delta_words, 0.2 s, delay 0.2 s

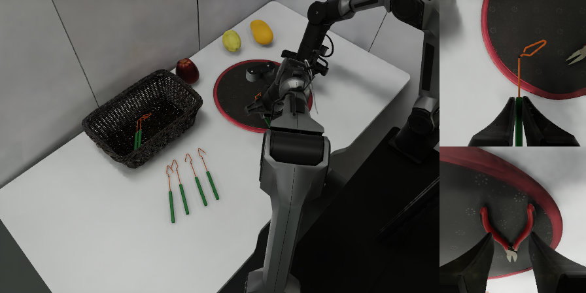R 240 799 756, -19 93 -30, 81 -2 -58, 40. L 122 731 588, -15 94 31, 92 1 39, 7. Camera 839, 1 84 55, 100 -1 0

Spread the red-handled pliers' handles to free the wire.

R left 1 down 13 away 4 tipaway 1 close 23 L left 71 up 18 near 3 cw 4 close 7
